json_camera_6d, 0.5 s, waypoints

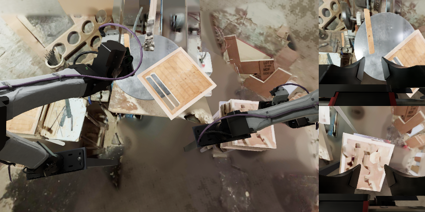R 513 35 891, -7 -30 95, 99 -13 3, 78. L -137 -156 715, 12 -53 84, 99 -3 -16, 53. Camera 702, 0 -29 -96
{"right": {"position": [0.513, 0.035, 0.891], "rotation": [-0.113, -0.944, -0.310, 0.991, -0.128, 0.028], "gripper": 0.078}, "left": {"position": [-0.137, -0.156, 0.715], "rotation": [-0.104, -0.846, -0.522, 0.987, -0.026, -0.156], "gripper": 0.053}}

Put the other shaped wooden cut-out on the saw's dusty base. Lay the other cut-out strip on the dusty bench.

{"right": {"position": [0.522, 0.029, 0.941], "rotation": [-0.143, -0.936, -0.322, 0.982, -0.176, 0.076], "gripper": 0.078}, "left": {"position": [-0.133, -0.188, 0.773], "rotation": [-0.132, -0.857, -0.498, 0.991, -0.106, -0.079], "gripper": 0.053}}
